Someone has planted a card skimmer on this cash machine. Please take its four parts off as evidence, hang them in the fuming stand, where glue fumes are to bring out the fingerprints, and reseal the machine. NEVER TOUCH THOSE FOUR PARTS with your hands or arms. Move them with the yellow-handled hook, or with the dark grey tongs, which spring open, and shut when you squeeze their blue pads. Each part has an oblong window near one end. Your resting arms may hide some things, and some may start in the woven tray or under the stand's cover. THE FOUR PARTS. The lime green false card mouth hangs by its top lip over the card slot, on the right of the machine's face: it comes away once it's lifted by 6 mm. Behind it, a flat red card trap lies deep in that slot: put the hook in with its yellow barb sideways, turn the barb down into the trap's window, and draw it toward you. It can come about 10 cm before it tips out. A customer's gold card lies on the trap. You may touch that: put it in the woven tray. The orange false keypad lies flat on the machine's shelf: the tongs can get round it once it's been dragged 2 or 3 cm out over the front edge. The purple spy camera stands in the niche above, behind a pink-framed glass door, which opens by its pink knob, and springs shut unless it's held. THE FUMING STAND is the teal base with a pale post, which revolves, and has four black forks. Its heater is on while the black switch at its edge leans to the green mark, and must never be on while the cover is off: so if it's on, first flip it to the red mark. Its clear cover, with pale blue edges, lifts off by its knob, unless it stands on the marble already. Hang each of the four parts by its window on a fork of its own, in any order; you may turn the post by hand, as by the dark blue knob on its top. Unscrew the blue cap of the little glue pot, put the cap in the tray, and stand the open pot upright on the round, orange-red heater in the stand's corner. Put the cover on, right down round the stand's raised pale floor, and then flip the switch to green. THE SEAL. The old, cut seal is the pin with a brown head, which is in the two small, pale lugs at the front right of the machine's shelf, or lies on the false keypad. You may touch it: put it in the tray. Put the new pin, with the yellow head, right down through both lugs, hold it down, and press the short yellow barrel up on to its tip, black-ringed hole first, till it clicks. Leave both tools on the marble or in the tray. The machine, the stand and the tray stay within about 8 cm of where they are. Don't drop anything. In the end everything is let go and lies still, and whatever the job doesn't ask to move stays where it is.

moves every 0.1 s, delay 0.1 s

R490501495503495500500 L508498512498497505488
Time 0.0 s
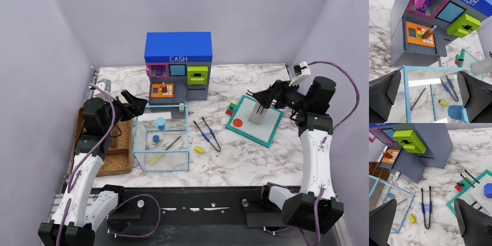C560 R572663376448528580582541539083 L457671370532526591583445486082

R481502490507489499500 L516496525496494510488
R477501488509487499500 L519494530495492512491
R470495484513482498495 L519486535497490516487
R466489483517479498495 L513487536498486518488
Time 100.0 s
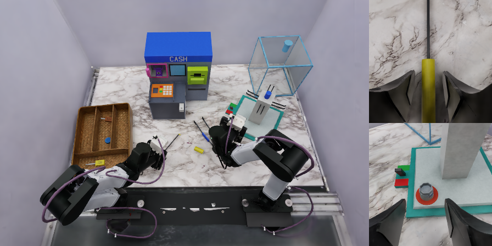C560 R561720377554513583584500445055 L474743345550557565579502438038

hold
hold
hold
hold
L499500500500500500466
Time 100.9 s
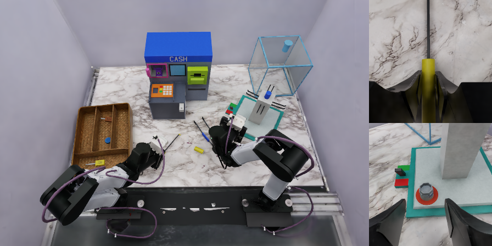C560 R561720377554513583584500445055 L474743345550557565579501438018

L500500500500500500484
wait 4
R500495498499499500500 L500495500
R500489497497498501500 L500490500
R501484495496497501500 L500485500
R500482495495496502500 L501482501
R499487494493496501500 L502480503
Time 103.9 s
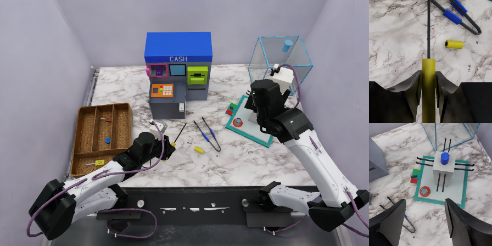C560 R571662368527547584594505467055 L488720346559550564581463454018

R496515501493497498500 L529459518498494475490
R497510502495498499500 L527460517499495477490
R497507503497499499500 L525461517499495477490
R498506503 L524461518500495477490
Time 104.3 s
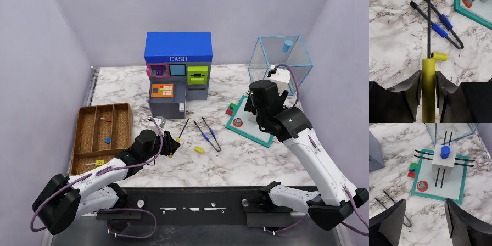C560 R570664367526551582595501469055 L494716349562544565577448462018

R499504503 L523461519500494477490
R500502501 L523460520500494477490
L523459520499494477490
L522458522499494476490
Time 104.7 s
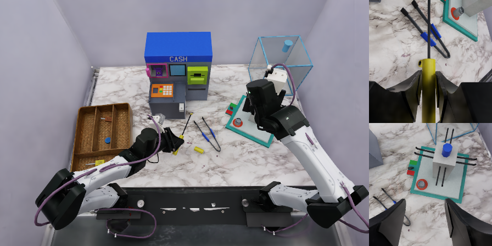C560 R569666368526553581595500470055 L498713351564538566570436469018

L522458522500494475490
L521458522500493475490
L520458523499493475490
L520456524499493474490
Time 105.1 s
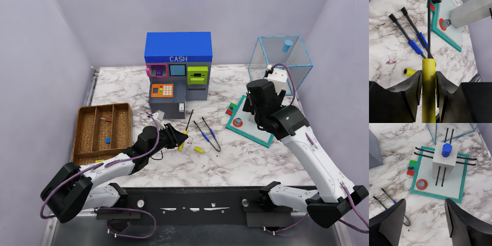C560 R570666368526553581595500470055 L502709355566532568561424476018

L519455525500492474490
L518456525500491474490
L517457525499491474490
L517456525499491474490
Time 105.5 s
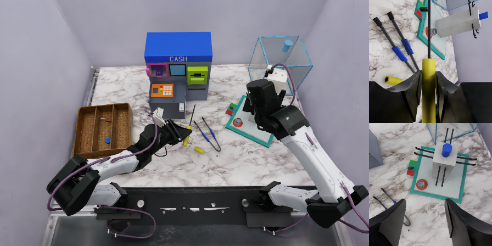C560 R570666368526553581595500470055 L506704358567525570548414484018

L516455526500490473490
L515456526500490473490
L515456524500490474490
L513460519501493479490
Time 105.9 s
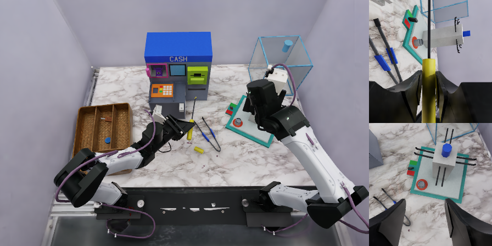C560 R570666368526552581595500470055 L509700364564518574534406493018

L513460517501494480490
L512463516501494481490
L513466516501494481490
L511470512502495485490
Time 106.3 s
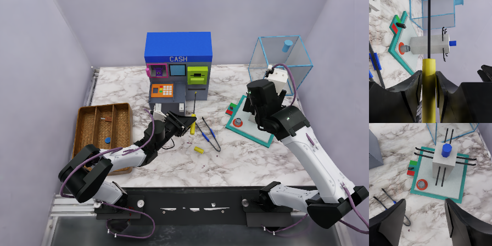C560 R570666367526552581595500470055 L511695368562512577522402498018

L510470511502495485490
L510469512502495485490
L511468513502495485490
L511469513502495485490
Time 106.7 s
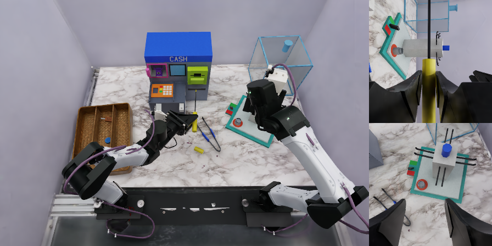C560 R570666367526552581595500470055 L513693369560509579514401501018

L509471511502496486490
L508473509503497488490
L507475508503498490490
L507476507504498492490
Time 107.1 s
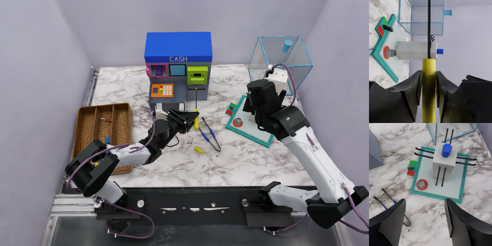C560 R570666368526552581595500470055 L514692371559507580508400503018

L507477506504498493490
L506478506504498493490
L507478506504499493490
L506480505504499494490
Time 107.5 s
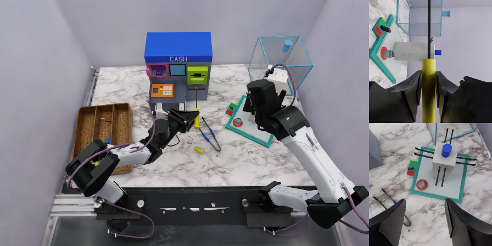C560 R570666368526552581595500470055 L514690372558505581506400502018

L503486503503499496490
L501495500
L500500500
L499502500
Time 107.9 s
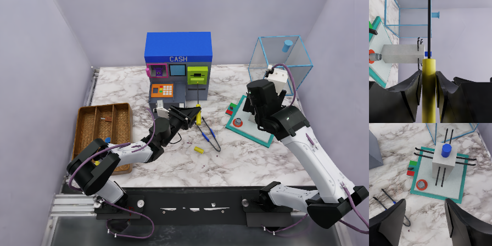C560 R570666368526552581595500470055 L515685373558500582501400499018

L500503500
L500503500
L500503500
L500503500
L500503500
L500503500
L500503500
L499503500
L500502500
L499502500
L499502500
L499502500
L499502500
L499502500
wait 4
L500501504
L500500508
L500500512
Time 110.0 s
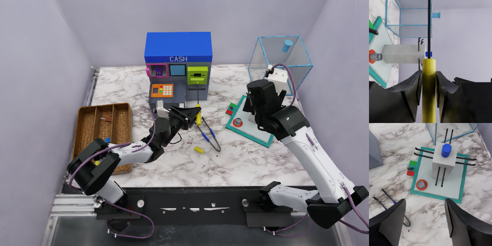C560 R570666368526552581595500470055 L515686373558500582501400499018

L502499514
L503495515
L505493514
L505493513502502498490
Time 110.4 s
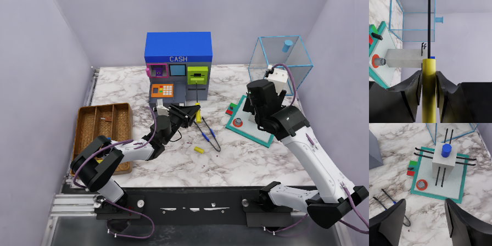C560 R570666368526552581595500470055 L515687377556502583503400501018

L505494513502502499490
L505494509502502499490
L505492505502502498490
L504491501502503498490
